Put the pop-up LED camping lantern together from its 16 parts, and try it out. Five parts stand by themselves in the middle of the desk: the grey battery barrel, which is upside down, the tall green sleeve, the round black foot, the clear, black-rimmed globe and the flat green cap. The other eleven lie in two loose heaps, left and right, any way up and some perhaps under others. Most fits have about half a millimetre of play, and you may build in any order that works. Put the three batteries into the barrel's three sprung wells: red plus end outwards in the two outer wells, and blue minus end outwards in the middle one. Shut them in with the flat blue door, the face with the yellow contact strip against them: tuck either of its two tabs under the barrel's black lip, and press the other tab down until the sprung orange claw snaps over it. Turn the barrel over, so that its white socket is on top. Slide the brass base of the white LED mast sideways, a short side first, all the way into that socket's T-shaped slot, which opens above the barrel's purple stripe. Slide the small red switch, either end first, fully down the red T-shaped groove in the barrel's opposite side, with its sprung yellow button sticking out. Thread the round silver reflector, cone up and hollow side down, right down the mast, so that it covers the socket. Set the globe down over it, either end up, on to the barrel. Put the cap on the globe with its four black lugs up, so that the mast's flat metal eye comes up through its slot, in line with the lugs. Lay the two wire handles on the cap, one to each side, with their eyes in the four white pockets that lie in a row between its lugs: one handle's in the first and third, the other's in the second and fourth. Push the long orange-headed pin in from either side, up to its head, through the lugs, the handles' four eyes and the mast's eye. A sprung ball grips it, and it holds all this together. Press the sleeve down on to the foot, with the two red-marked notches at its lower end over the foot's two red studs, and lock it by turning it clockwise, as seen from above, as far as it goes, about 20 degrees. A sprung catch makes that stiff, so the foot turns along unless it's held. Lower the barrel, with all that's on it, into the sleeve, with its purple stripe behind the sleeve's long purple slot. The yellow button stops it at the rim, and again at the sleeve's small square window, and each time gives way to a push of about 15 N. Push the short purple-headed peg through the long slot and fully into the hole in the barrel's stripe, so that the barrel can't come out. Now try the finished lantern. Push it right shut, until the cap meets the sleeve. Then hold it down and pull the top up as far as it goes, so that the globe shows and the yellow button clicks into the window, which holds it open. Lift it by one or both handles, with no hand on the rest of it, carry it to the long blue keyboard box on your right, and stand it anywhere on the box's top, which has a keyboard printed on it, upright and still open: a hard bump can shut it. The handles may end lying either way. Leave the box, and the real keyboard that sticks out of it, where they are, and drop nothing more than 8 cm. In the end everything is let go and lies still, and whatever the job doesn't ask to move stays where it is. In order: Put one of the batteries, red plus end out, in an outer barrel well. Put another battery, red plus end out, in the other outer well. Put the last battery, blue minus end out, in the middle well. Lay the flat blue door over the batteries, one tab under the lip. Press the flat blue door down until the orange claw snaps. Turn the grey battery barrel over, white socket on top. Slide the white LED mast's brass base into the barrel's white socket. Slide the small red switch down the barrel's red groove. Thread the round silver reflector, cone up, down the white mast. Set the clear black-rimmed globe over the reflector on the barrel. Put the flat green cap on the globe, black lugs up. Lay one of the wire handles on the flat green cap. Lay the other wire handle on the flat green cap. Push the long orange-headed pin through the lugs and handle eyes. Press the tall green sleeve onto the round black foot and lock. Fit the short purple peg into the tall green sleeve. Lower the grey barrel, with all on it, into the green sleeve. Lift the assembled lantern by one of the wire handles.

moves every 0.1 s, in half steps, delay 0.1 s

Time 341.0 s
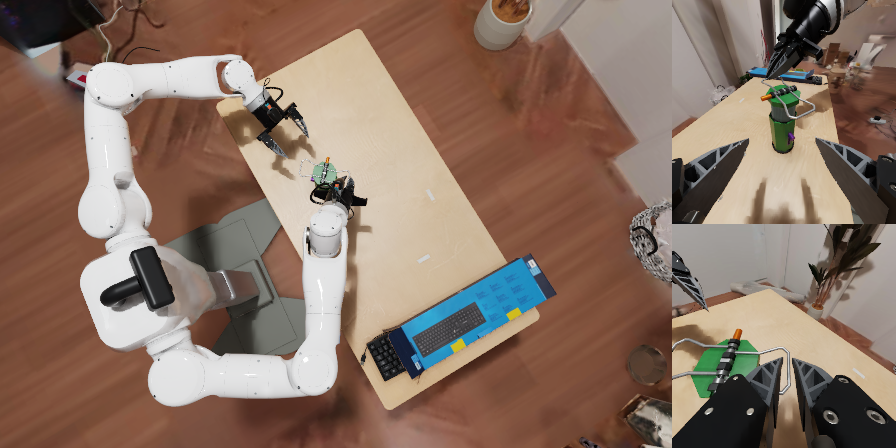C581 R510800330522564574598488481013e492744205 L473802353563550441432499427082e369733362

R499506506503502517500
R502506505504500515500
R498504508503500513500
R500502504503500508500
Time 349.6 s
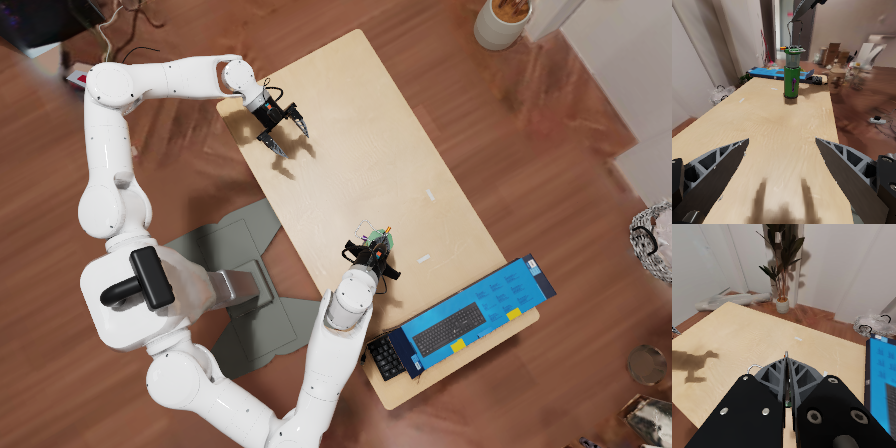C581 R536772282539566564585501447003e484736168 L473802353563550441432499427082e369733362

R555478445502512496498
R555478443502512496498
R555478443504514496498
R554480442504514496498
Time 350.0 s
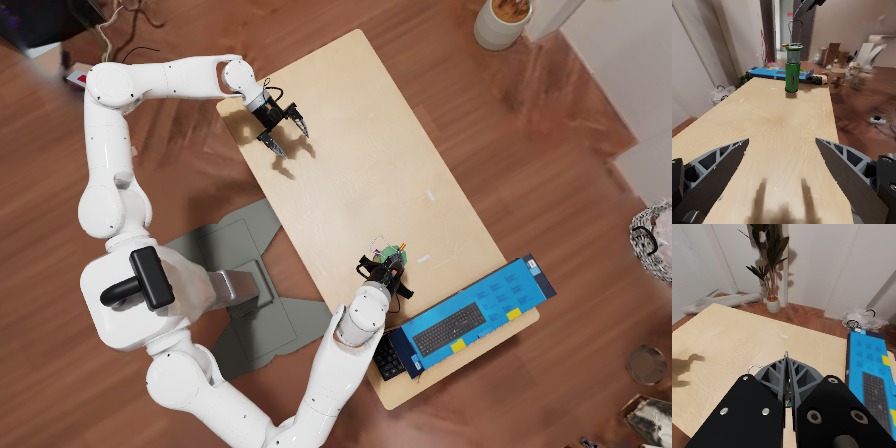C581 R545771271544566560580500441003e481736163 L473802353563550441432499427082e369733362

R556480441502512496498e486490479
R555482443502512496498e488488483
R555480440502514496498
R555482440502514496498
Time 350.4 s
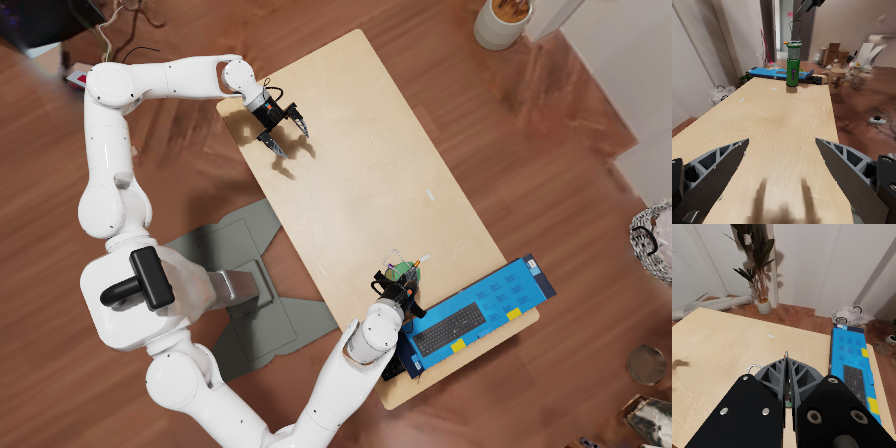C581 R554771260549566557576501435003e479735160 L473802353563550441432499427082e369733362

R554480442502512496498
R554482442502512496498
R555480440502514496498
R552480441502514496498
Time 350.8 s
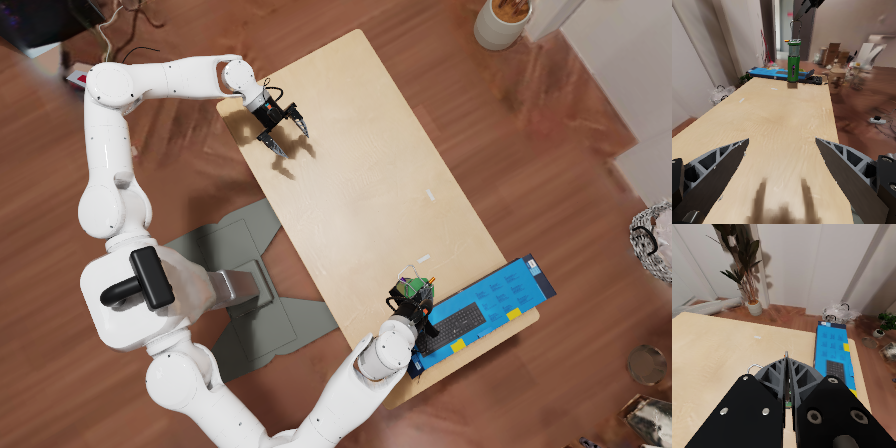C581 R564770250553566553570500429003e477735158 L473802353563550441432499427082e369733362

R552482441502512496498
R555484438502512496498
R551484443502512496498
R548482444502512496498
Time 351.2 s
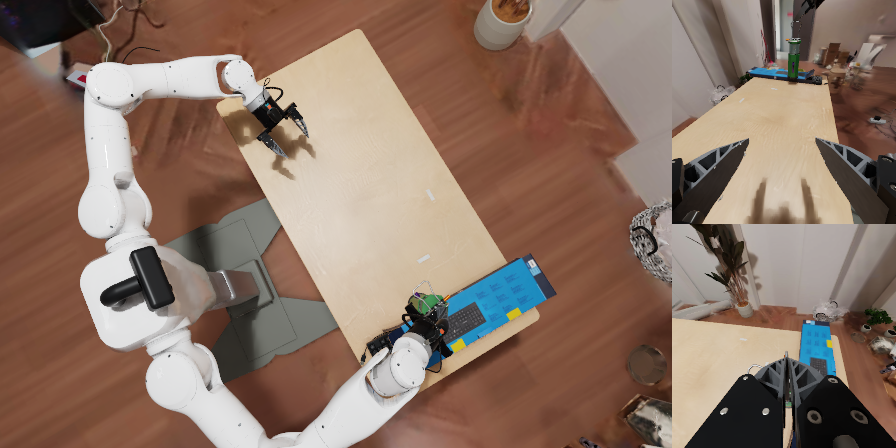C581 R573770238557566549565500424003e477735157 L473802353563550441432499427082e369733362

R549484442502512496498
R541486454502510496498
R537486462502510496498
R535486466502508496498
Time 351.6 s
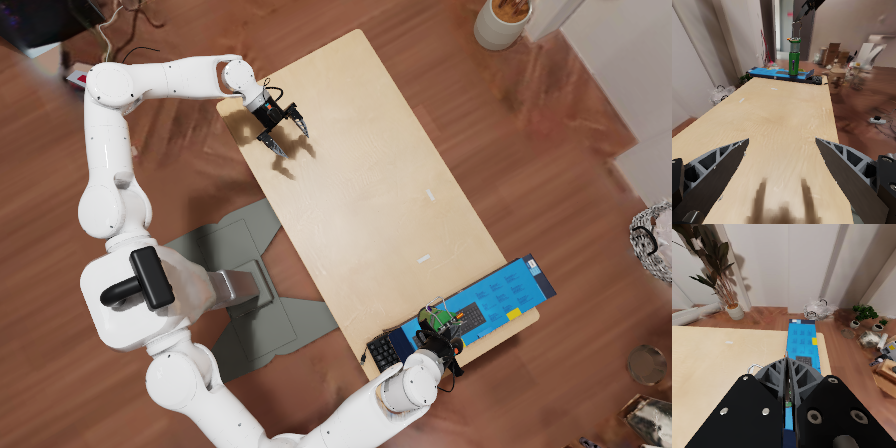C581 R580770229560566545559500420003e477735157 L473802353563550441432499427082e369733362

R531486469502506496498
R527488473502506496498
R523488480502506496498
R521488484502504496498
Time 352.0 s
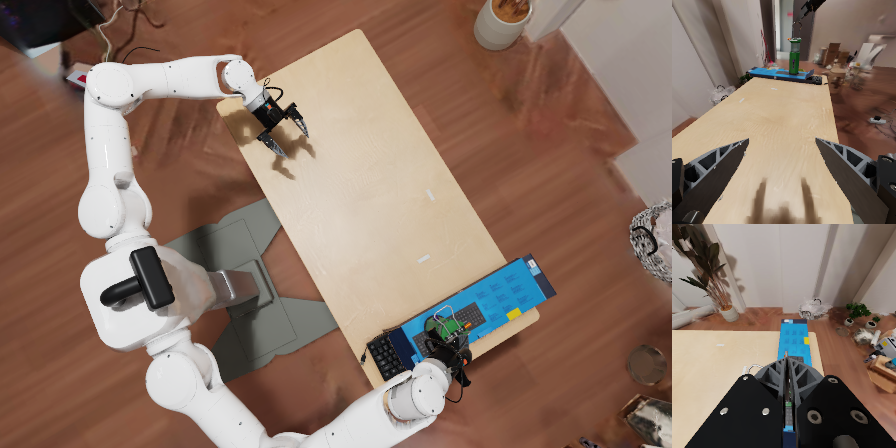C581 R586771222562566542555500417003e477734158 L473802353563550441432499427082e369733362

R516488490
R514490489
R514492489502504496498
R513492488
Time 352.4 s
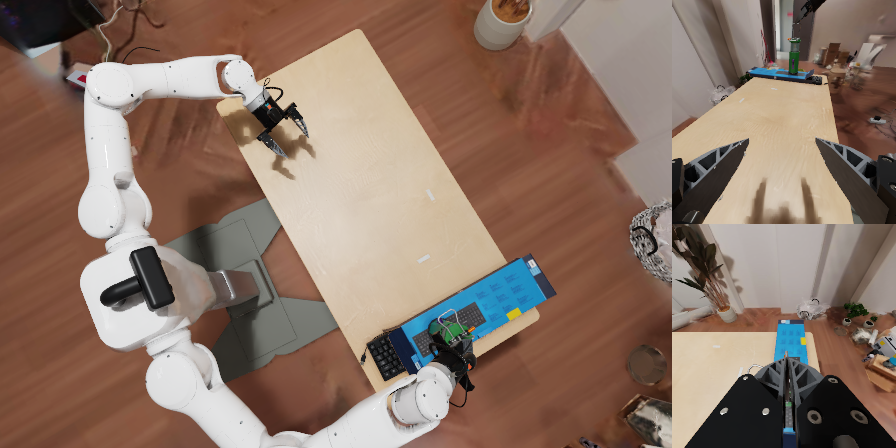C581 R588771220563566541554500416003e478734159 L473802353563550441432499427082e369733362

R510492494e498488499
R510490494e498486499
R509488496
R507486499
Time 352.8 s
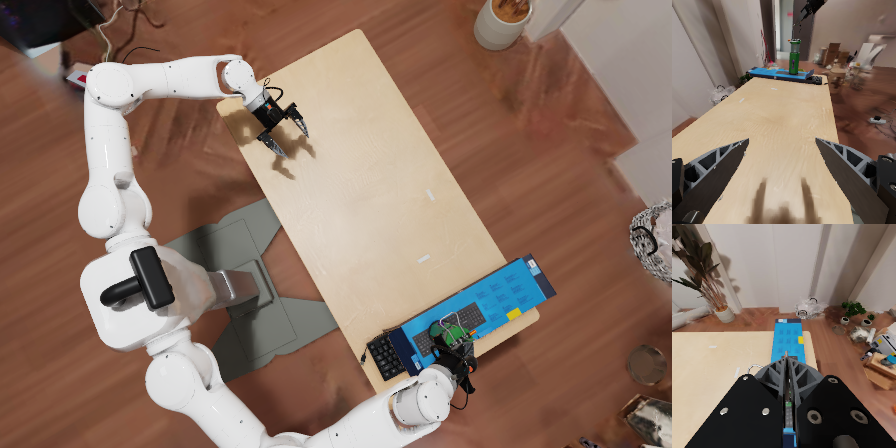C581 R589773218564566540553500415003e478733159 L473802353563550441432499427082e369733362

R505484503
R504484502
R504484502
R504484502
R504486500
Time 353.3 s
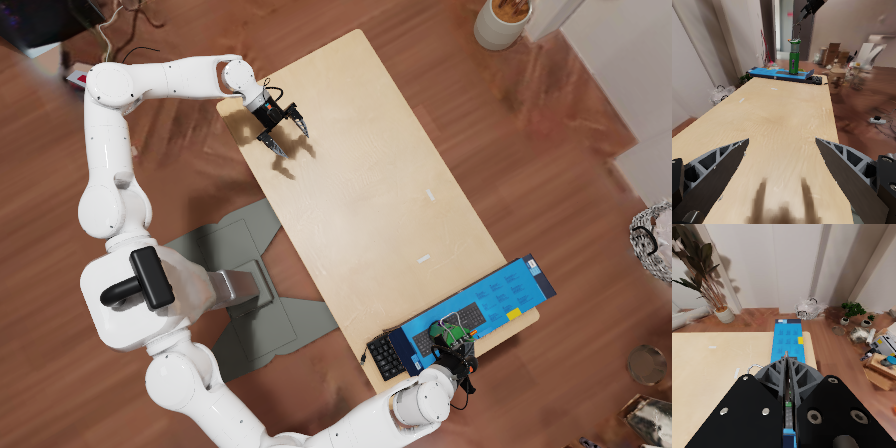C581 R590772218564566540553500415003e478733159 L473802353563550441432499427082e369733362

R503490499
R503494499
hold
hold
